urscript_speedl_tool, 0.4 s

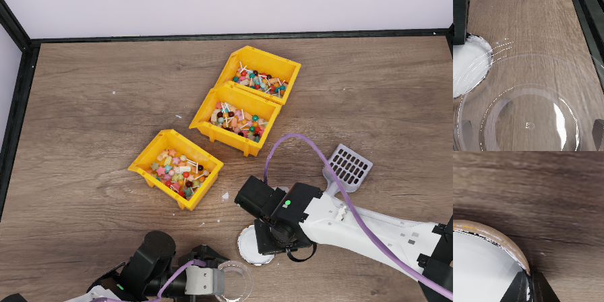R 107 834 169, -1 100 0, 99 1 13, 4. L -3 824 85, 88 48 0, 2 -3 -100, 82. Camera 849, 0 91 42, 100 0 0

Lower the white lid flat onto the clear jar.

speedl(in_tool([0.007, 0.004, -0.041, 0.00, 0.00, 0.00]), a=5) # right
rq_move(255) # right
speedl(in_tool([0.000, 0.000, 0.000, 0.00, 0.00, 0.00]), a=5) # left
rq_move(32) # left
